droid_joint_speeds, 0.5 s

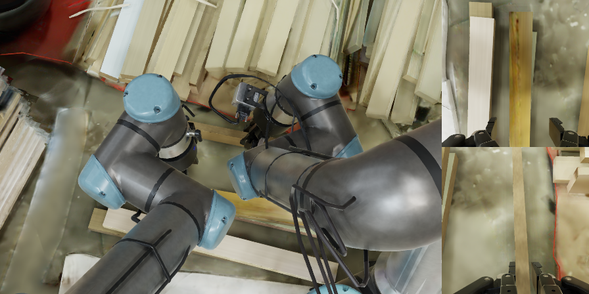R joints -81 -98 -141 -18 106 -230, 417 -177 40, 17 30 -94, 87 -50 0, 23. L joints 43 -98 132 -127 -97 69, 328 -31 124, -6 -12 -99, 90 -44 0, 68. Camera -106 28 1263, 39 -11 -92, -27 -96 0

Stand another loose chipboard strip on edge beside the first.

[-0.08, 0.31, 0.24, -0.70, 0.11, -0.05, 0.68, 0.00, 0.00, 0.00, 0.00, 0.00, 0.00, 0.22]
